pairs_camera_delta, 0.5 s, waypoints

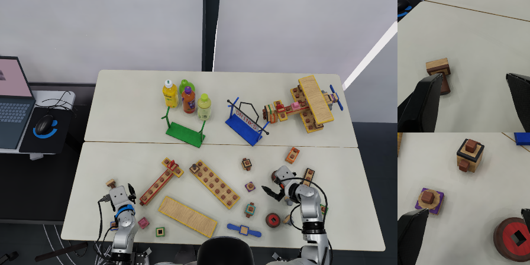R 273 178 991, -52 -19 83, 72 -62 30, 81. L -286 206 970, -36 -53 77, 92 -32 21, 53. Camera 1048, -2 -44 -90

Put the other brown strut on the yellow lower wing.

R: position x=+0 y=+0 z=+0 rotation rx=+0.1 ry=+0.0 rz=-0.1 | L: position x=-48 y=+14 z=+44 rotation rx=+7.7 ry=-6.9 rz=-12.6 grip=+1
